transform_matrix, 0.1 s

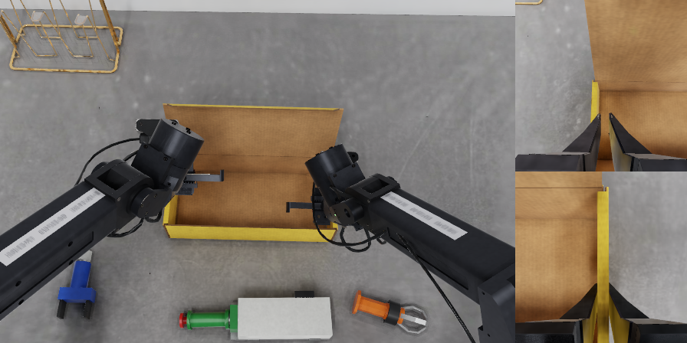R 343 -144 41, 36 1 -93, -1 -100 -2, 8. L 370 128 133, 58 0 -81, -1 -100 -1, 8. Camera 1 -3 853, 45 -1 -89, 1 -100 1
right matrix: 0.931 -0.015 0.365 0.343 -0.019 -1.000 0.010 -0.144 0.365 -0.016 -0.931 0.041; gripper: 0.008
left matrix: 0.811 -0.007 0.585 0.370 -0.010 -1.000 0.002 0.128 0.585 -0.007 -0.811 0.133; gripper: 0.008

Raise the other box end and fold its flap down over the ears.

right matrix: 0.931 -0.015 0.365 0.342 -0.020 -1.000 0.010 -0.144 0.365 -0.016 -0.931 0.041; gripper: 0.000
left matrix: 0.722 -0.006 0.691 0.406 -0.010 -1.000 0.002 0.120 0.691 -0.008 -0.722 0.153; gripper: 0.006
